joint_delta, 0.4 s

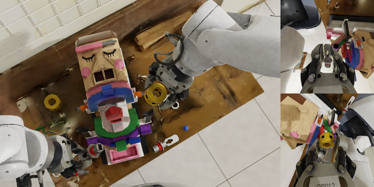R joints -6 -45 -16 -96 121 57 -12, 381 -90 280, -11 43 -90, -82 -55 -17, 49. L joints 13 -41 26 -111 -152 22 32, 286 113 236, -9 -41 -91, 99 2 -11, 23. Camera 175 1 1114, 25 -6 -97, -25 -97 0

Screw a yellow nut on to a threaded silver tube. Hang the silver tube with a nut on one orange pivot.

R545444476498439489624485 L505517473566528599366485
